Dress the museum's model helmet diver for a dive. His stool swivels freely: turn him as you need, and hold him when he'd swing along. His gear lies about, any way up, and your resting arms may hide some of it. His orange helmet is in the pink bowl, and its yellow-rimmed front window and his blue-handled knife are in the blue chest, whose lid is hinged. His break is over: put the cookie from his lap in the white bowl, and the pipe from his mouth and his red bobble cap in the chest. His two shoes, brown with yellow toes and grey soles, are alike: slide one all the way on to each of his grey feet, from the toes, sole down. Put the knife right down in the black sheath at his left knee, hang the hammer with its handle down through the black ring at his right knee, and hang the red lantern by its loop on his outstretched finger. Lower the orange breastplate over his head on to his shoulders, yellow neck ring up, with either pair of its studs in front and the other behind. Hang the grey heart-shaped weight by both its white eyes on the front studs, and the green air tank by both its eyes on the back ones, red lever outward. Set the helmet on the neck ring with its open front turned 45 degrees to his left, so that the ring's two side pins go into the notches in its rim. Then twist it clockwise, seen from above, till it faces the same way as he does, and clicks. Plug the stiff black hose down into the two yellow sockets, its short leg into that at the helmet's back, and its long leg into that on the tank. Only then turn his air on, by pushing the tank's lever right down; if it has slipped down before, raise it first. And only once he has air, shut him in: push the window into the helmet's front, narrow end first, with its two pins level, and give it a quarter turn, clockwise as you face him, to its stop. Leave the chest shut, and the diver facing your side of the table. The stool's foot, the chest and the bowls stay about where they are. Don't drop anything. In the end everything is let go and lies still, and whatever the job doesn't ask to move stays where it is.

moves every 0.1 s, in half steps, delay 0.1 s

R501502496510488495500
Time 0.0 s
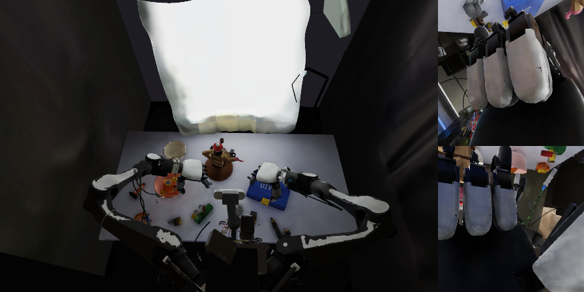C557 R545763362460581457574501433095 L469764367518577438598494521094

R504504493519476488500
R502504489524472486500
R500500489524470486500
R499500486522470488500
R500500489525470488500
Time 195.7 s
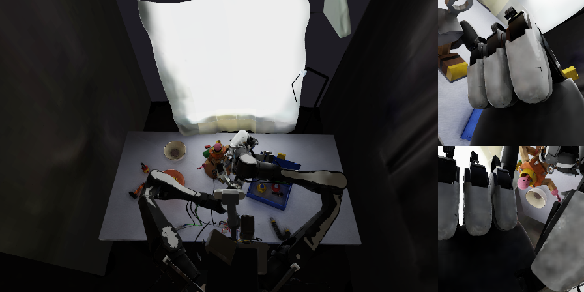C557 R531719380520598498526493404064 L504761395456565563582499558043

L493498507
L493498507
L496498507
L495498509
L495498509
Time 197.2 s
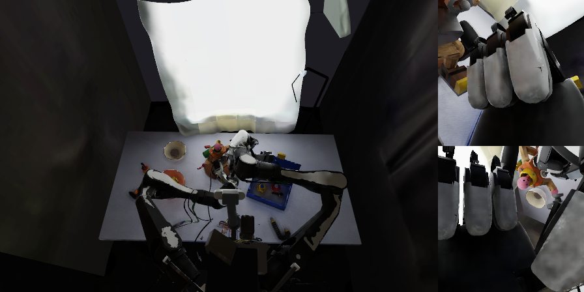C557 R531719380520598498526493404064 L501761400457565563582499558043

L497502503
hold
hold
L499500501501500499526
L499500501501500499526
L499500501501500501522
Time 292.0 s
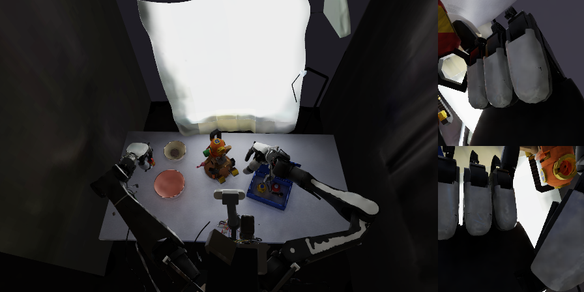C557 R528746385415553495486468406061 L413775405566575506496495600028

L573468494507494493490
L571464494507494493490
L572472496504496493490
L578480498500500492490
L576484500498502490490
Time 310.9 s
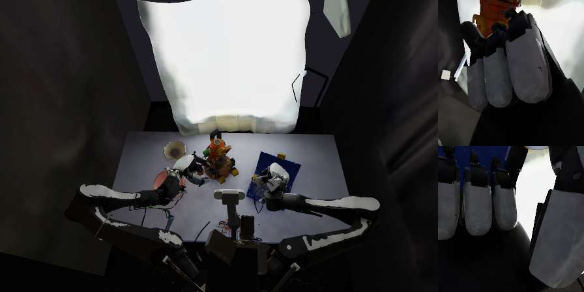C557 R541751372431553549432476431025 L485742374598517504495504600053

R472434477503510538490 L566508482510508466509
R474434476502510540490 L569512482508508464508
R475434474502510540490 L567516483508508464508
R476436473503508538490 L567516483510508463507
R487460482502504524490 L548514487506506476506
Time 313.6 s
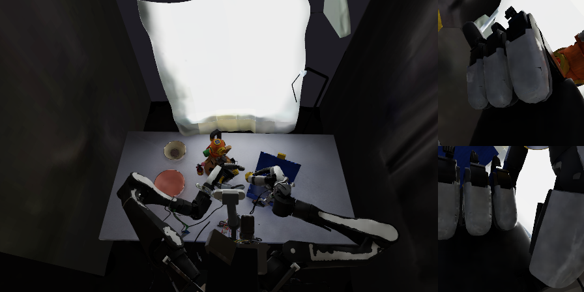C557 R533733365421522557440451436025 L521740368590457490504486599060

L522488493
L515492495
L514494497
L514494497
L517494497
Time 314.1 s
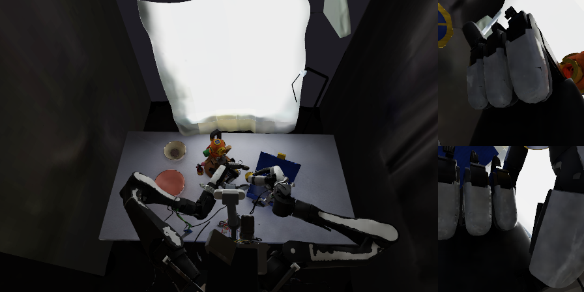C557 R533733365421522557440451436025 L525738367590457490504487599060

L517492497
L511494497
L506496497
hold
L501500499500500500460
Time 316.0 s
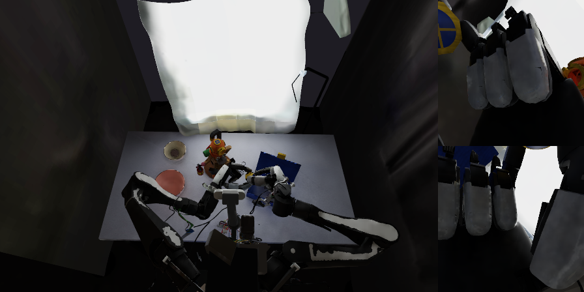C557 R533733365421522557440451436038 L528737367589457490505487599041

R500500500500500500507
R500500500500500500506
R500500500500500500505
R500500500500500500505
R510498493500500500505
R518494487500500500505
R528494482500502500505
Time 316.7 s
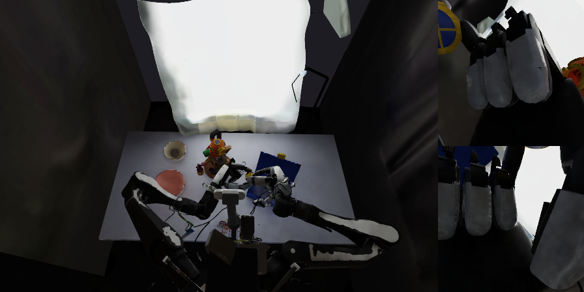C557 R533733364421522557441451436040 L528737367589457490505487599041

R528492485501502501505
R524494486501502501505
R521494489500502500505
R518494489500502500505
R515492492501502501505
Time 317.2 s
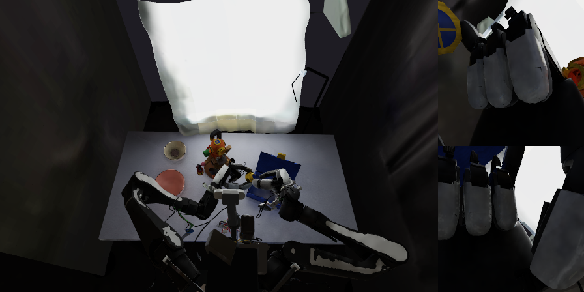C557 R538732361421523556441451436040 L528737367589457490505487599041

R514494491501502501505
R514496491500502500505
R508498494500502500505
R504498498500502503505
R501498499501500501505
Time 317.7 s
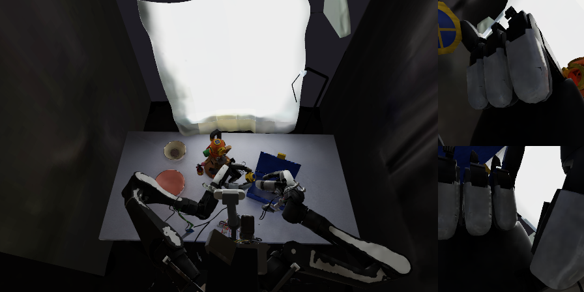C557 R541731359421522557440451436040 L528737367589457490505487599041

R501498499500500500505
R501500499500500500505
R499500499500500500505
R500500500500500500505
hold
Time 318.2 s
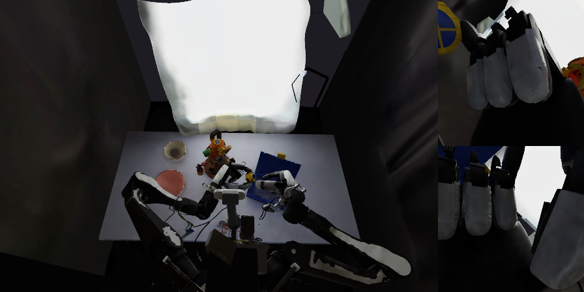C557 R541731359421521557441451436040 L528737367589457490505487599041

L499494501491504486490
L497488506485506472490
L496490507482508470490
L496492507482508470490
L493492507482510470490
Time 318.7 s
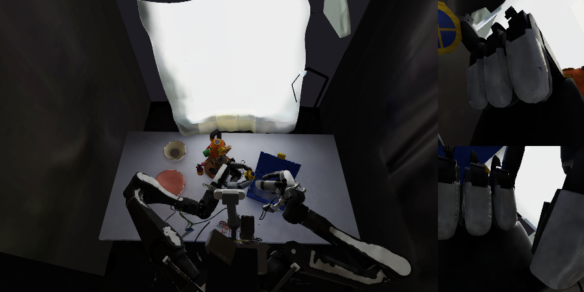C557 R541731359421521557441451436040 L527734368579439492508497600041

L493492507482510470490
L490494507482510470490
L490494507480508468490
L490496507480508471490
L489498506479510470490
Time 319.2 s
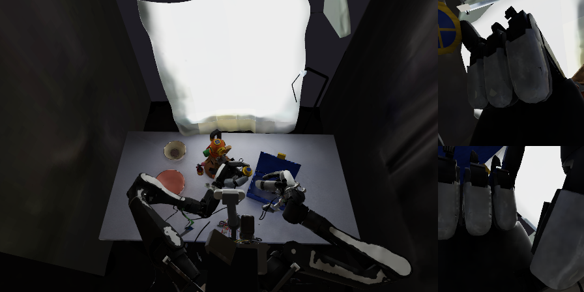C557 R541731359421521557441451436040 L524730370557418499517511598041

L489500506479510470490
L489502506480510471490
L490500505482510470490
L489502506482510470490
R500506511507490490500 L490502505480512468490
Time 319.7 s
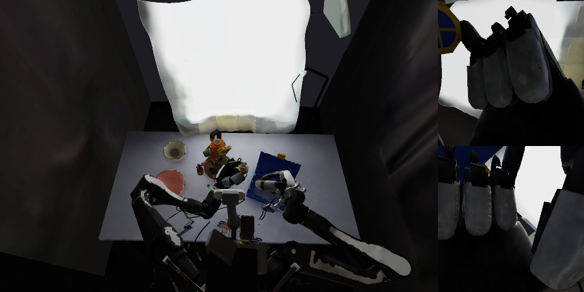C557 R541731359421521557441451436040 L520729372528405513532522592041

R501510523513478480500 L490502505480512468490
R500516527516472474506 L492504506482512470490
R498518526513472474506 L493504507480512471490
R498522523513472474509 L493504507480510471490
R498520523515470475508 L492502509480512468490
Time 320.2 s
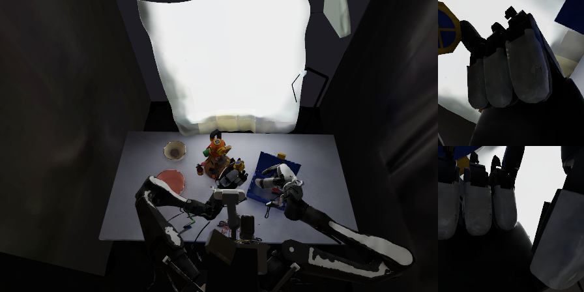C557 R541733365416531544448472420042 L517728374502404529547527584041

R499522521513470474510 L493502510480512468490
R501522523515472475509 L495504512482512470490
R500520524515472475511 L495502514483512468490
R501522520513472474510 L495504514483512468490
R501520523515472475511 L496506516482512470490
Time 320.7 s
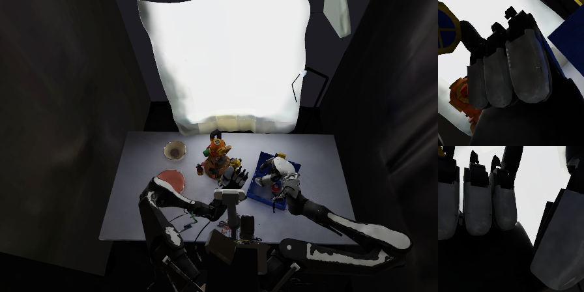C557 R541736370415543530463491407048 L514729377481413545562525575041

R501522523515470475510 L495508517482512470490
R504522522513470474511 L492512517483510468490
R505522521513472474510 L491516519483510468490
R502520521513472477510 L489520520480510468490
R502522521513472477508 L488520522482510470490
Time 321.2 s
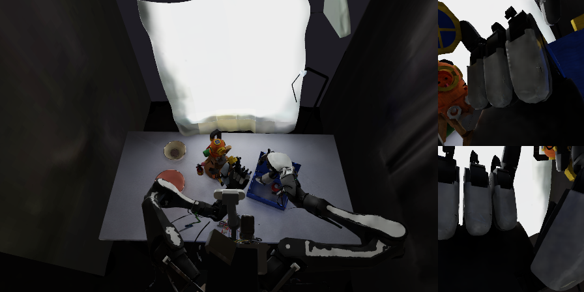C557 R541740375420557516487510401056 L511732382462431561575516565041

R501522523515472475507 L488524525483510468490
R501520523514472473506 L488528525483510468490
R501520520512474475505 L489528520483510471490
R499516518511478480505 L492524517486508476490
R502514515509482484505 L493520513489506482490
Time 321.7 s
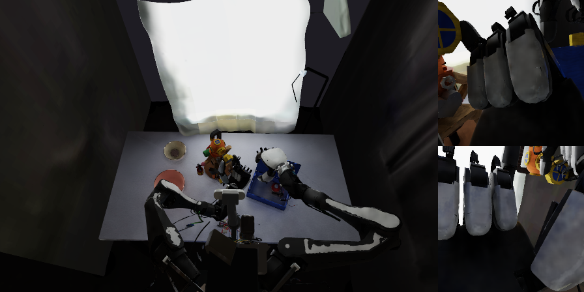C557 R542745380432573506516522404059 L507739389451457576583503555041

R500508508505490491500 L496512507495502490490
R502506504 L496506507498502496490
L495506512498502496490
L493506513498502496490
L493506513498500496490
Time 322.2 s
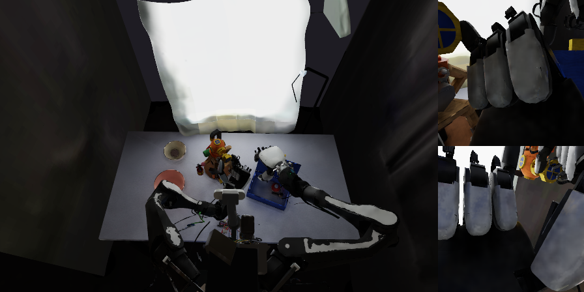C557 R541745381434575505520524405059 L505742391450463578584499554041

L493504513498502496490
L492504514498502496490
L495502509
L499500504
hold
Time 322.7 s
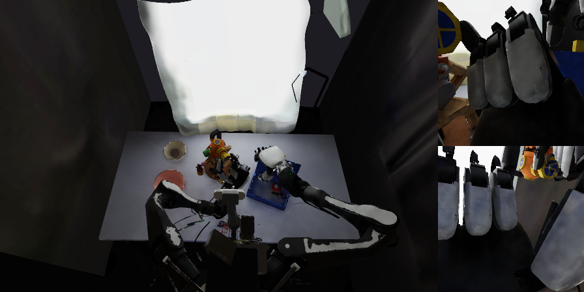C557 R541745382434575504521524405059 L504743393450466579585497553041

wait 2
L496496504
L495492506502500504490
L496494507
L495496509
L493498507
L495498506
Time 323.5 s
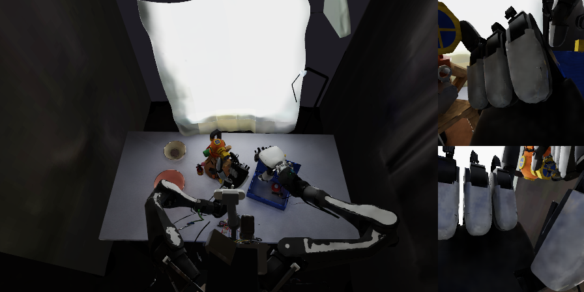C557 R541745382434575504521524405059 L504742394450465579585498552041

L495498509
L495498509
L493498510
L492500512
L491500513
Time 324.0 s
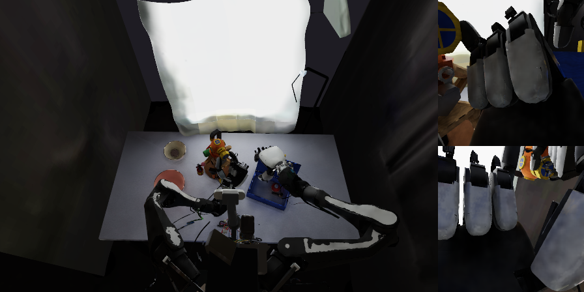C557 R541745382434575504521524405059 L503742396450465580585498552041

L491500516
L493500510
L496500504
hold
hold
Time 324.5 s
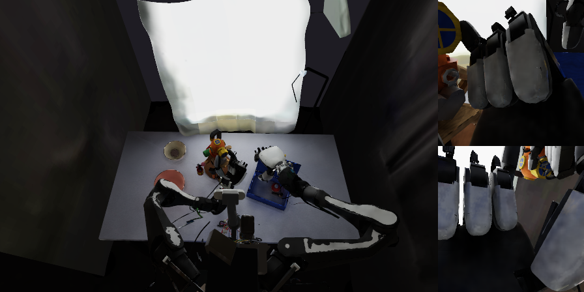C557 R541745382434575504521524405059 L502742397450465579585498552041

L499500501495500509490
L499500501491500519490
L499500501487502523490
L499502501484502523490
L497502500483500525490
L497500500484500523490
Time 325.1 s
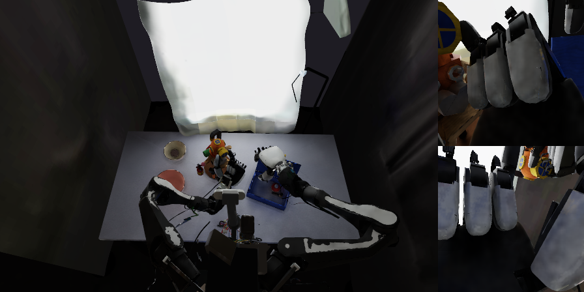C557 R541745382434575504521524405059 L502742397456463582584516552041

L499500501482502522490
L499500501482502522490
L500500500482500522490
L499500499482500522490
L500500497482500522490
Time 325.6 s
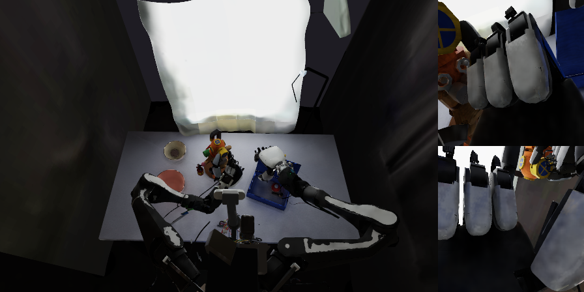C557 R541745382434575504521524405059 L502742397463466586578539549040

L500500497484502523490
L499500499482502522490
L499500499482500522490
L500500497484500520490
L499500499484500520490
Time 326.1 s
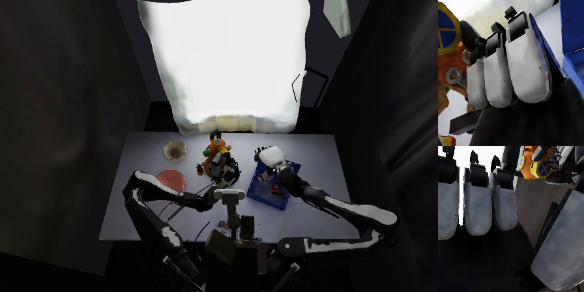C557 R541745382434575504521524405059 L502742397470470591566562542040

L500500497482500519490
L500500497482500519490
L499500499482500519490
L497500497484500520490
L497500497482500519490
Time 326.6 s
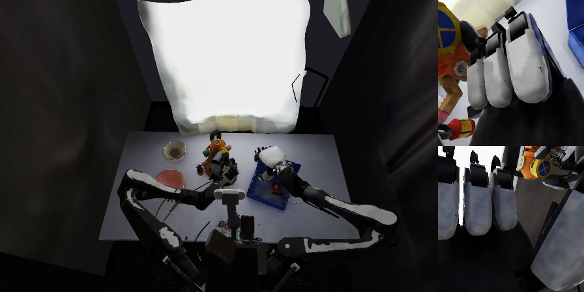C557 R541745382434575504521524405059 L502742397476475594553577534040

L497502497482500519490
L498502496482498519490
L496502496484498520490
L496502496482498522490
L497502494481498521490
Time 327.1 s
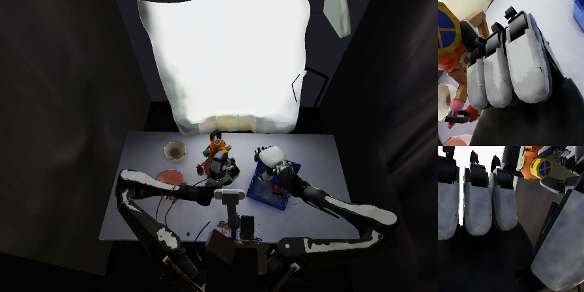C557 R541745382434575504521524405059 L502742397481483597536590524040

L497502497482496519490
L498502496484498520490
L497504497485498522490
L496502499485498522490
L497502497484498523490
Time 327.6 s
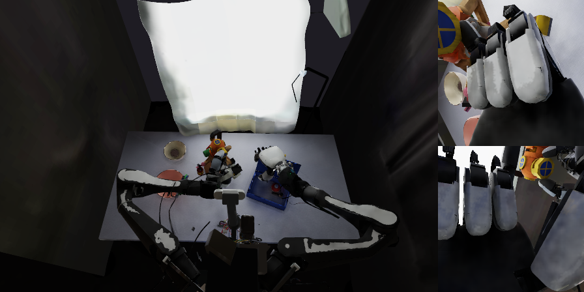C557 R541745382434575504521524405059 L501742397484492598516598511040

L497502497484496523490
L497504497484496523490
L497504497484498523490
L497504497489498515490
L497504497495498506490
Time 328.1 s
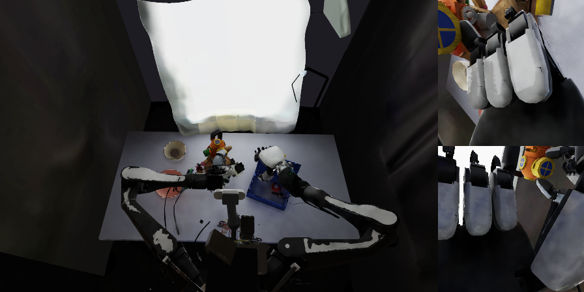C557 R541745382434575504521524405059 L501742397484500599500600500040

L497504497
L497506497
L497506497
L497506497
L496504499
L496504499
L497504497
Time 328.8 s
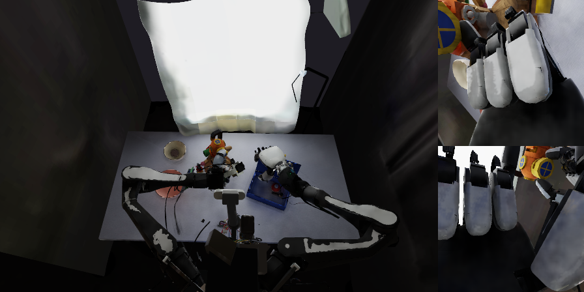C557 R541745382434575504521524405059 L501742397484500599498600500040

L497504497
L499504499
L499504499
L499504499
L499504499
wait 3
L499502499500500500526
L499502499500500500526
L499502499500500500522
L506494503501502499513
L507490504503502497508
L507488504504500496506
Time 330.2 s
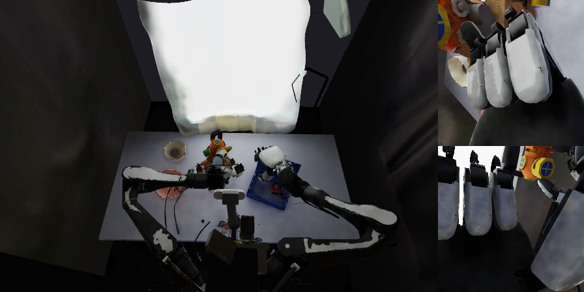C557 R541745382434575504521524405060 L500744395483503598497600497055

L506490505504500498505
L506492503503502500505
L501496501501502499505
L504498487
L506498473
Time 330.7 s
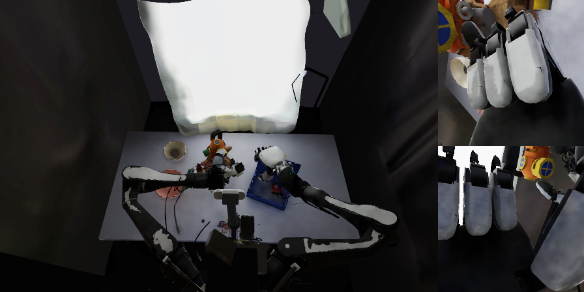C557 R541745382434575504521524405060 L501743396483501598498600498056

L508500464
L509502467
L507502471
L506502476
L506502479
